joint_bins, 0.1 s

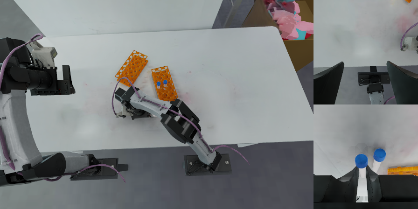R joints 53 130 102 -70 5 -37, 255 -2 30, -1 -15 -99, 100 0 -1, 13. L joints 10 86 111 -87 4 11, 280 326 314, 48 1 -88, -2 -100 -2, 87. Camera -5 -40 852, 36 0 -93, -4 -100 -2

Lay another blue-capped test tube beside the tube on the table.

128 130 129 127 128 128 0 128 128 128 128 128 128 255
